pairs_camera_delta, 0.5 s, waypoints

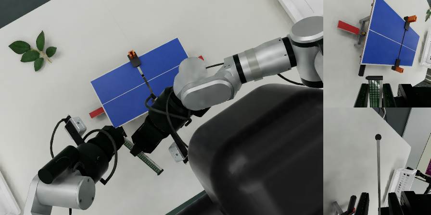R -60 100 1018, -55 64 54, -36 40 -84, 26. L -116 74 1015, 36 -40 84, 55 -64 -53, 20. Camera 1167, 0 -16 -99

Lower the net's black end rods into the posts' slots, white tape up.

R: position x=-5 y=+5 z=+3 rotation rx=+0.2 ry=-0.6 rz=-0.2 grip=-26 | L: position x=+0 y=+1 z=+0 rotation rx=+0.0 ry=-0.2 rz=+0.0 grip=-20
